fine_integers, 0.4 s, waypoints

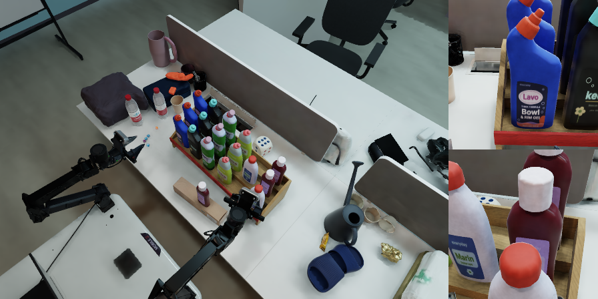R 440 -237 299, 91 27 -32, 28 -96 -2, 57. L 271 297 287, 99 2 -17, 2 -100 0, 57. Camera 46 -476 1364, 37 37 -85, 71 -70 1
44009,-23702,29856,-23886,-3173,-17169,5708,27099,29707,28729,-23874,-260,-20206,5724

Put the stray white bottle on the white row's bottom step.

43950,-24714,30179,-23762,-3753,-17324,5768,27096,29703,28718,-23853,-253,-20232,5804
